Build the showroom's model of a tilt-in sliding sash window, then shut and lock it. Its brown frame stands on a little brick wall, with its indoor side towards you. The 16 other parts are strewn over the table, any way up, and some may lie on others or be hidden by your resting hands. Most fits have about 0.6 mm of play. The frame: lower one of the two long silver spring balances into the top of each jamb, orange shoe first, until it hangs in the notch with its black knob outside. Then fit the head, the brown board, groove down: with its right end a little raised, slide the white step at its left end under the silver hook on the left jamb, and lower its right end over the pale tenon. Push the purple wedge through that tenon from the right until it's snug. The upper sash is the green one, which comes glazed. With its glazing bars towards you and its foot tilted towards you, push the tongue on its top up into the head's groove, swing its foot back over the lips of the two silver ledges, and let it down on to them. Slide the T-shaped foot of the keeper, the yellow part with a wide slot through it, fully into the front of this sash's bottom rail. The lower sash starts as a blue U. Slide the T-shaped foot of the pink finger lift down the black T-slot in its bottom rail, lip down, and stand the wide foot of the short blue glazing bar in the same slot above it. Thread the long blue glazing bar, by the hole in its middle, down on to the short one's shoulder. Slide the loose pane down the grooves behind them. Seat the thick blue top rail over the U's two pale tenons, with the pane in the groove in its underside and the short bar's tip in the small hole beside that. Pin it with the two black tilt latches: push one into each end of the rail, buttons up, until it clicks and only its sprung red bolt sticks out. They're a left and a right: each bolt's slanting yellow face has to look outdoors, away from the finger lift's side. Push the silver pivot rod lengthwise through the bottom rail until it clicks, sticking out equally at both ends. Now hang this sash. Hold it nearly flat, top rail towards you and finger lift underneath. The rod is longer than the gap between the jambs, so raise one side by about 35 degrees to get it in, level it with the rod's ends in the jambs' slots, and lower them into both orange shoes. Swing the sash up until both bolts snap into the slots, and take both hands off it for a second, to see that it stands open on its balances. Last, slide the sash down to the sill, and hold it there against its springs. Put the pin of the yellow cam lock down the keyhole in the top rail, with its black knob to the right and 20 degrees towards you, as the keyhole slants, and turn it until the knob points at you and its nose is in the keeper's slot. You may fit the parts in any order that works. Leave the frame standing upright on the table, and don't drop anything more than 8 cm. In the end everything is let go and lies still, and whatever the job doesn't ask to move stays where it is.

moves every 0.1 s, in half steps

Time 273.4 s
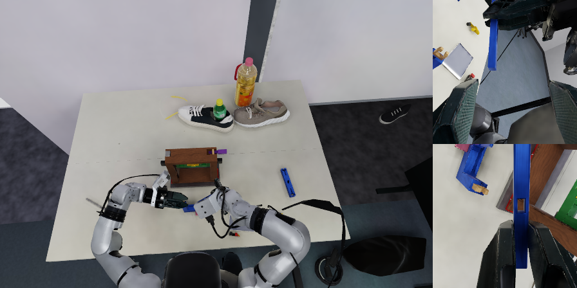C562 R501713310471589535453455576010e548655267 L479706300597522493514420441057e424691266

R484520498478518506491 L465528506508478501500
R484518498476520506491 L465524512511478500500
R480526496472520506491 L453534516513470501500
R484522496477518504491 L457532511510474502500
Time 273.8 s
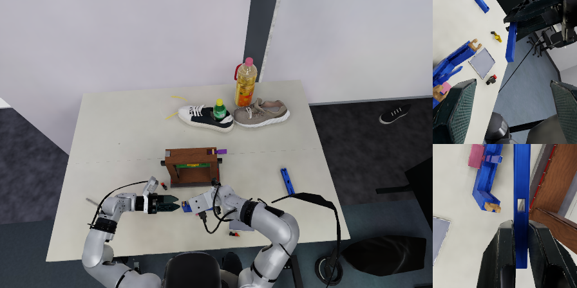C562 R498718309474593524463467587010e542656272 L472713301597523510524423441059e419694258

R484520498476520506491 L458528513512474503500
R480526496472522506491 L450536517514470503500
R484520498478516506491 L456532513510474502500
R484518498478518506491 L463522511513478501500
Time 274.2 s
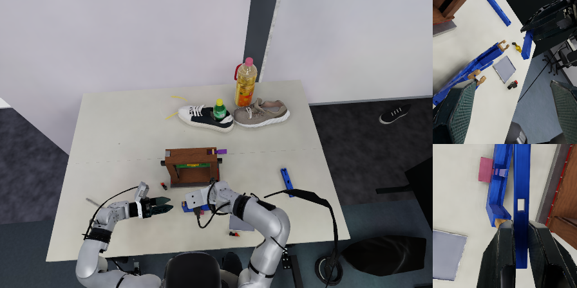C562 R495722308474596513473480594010e538659276 L465718303594523525534427441059e416695251

R480524496474522507491 L461524512510476502500
R484518498479518504491 L467524508507482503500e494516476
R484514498479518504491 L483508506506490502500e498514488
R482518497476518506491 L490502504503496503500
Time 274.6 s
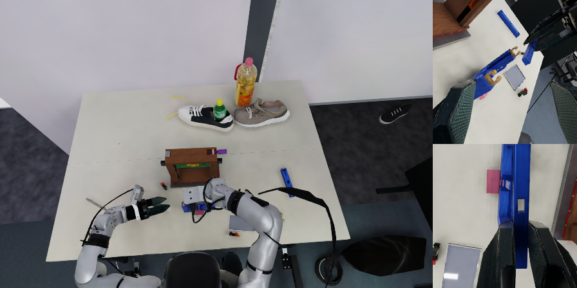C562 R493727308474596503483493598010e534662278 L461721304592520534538429441059e416697248

R484526498479516504491 L491506501500498506500
R489522500487512506491 L492510499
R494514500492506503491 L494510500
R496512500497504503491 L494506500
